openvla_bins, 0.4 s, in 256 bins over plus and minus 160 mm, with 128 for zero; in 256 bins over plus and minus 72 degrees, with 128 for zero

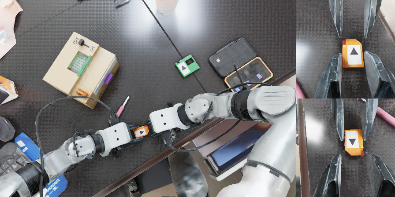R 9 81 692, -72 37 59, -31 -93 20, 29. L -30 93 696, 81 -15 57, 32 93 -21, 26. Camera 720, -1 -20 -98

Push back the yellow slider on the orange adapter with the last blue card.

144 118 120 128 128 132 215 128 128 128 128 128 128 0
